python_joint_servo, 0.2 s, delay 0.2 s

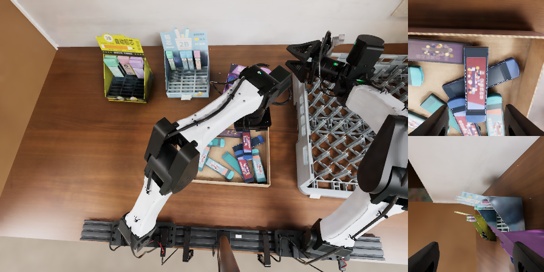R joints -9 114 76 14 -60 63, 517 -187 211, 59 78 -20, -4 -21 -98, 61. L joints -46 132 121 -78 -1 -47, 328 -68 103, 3 -1 -100, 6 -100 1, 43. Camera 40 10 750, 37 9 -93, 5 -100 -7
right.servo_j([-0.163, 1.988, 1.323, 0.240, -1.048, 1.093])
right.gripper.move(0.061)
left.servo_j([-0.795, 2.304, 2.117, -1.356, -0.016, -0.829])
left.gripper.move(0.043)

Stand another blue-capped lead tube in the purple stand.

left.servo_j([-0.804, 2.336, 2.115, -1.361, -0.004, -0.822])
